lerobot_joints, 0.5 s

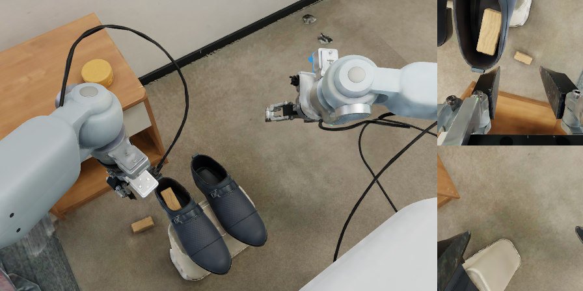R joints 19 7 -59 126 154 -11 68, 411 -311 423, 36 -1 -93, -48 -86 -18, 101. L joints -47 -64 90 -90 -16 -20 70, 454 70 415, -10 -4 -99, -24 97 -1, 41. Camera 121 86 1202, 37 -26 -89, -56 -83 0
{"right_j1.pos": 19.4, "right_j2.pos": 7.4, "right_j3.pos": -59.3, "right_j4.pos": 126.0, "right_j5.pos": 154.2, "right_j6.pos": -11.0, "right_j7.pos": 68.2, "right_grip.pos": 100, "left_j1.pos": -46.9, "left_j2.pos": -64.4, "left_j3.pos": 90.3, "left_j4.pos": -90.0, "left_j5.pos": -16.0, "left_j6.pos": -20.3, "left_j7.pos": 69.7, "left_grip.pos": 40}

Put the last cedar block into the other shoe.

{"right_j1.pos": 19.4, "right_j2.pos": 7.4, "right_j3.pos": -59.3, "right_j4.pos": 126.0, "right_j5.pos": 154.2, "right_j6.pos": -11.0, "right_j7.pos": 68.2, "right_grip.pos": 100, "left_j1.pos": -46.6, "left_j2.pos": -58.1, "left_j3.pos": 95.2, "left_j4.pos": -86.3, "left_j5.pos": -17.9, "left_j6.pos": -16.4, "left_j7.pos": 66.4, "left_grip.pos": 47}
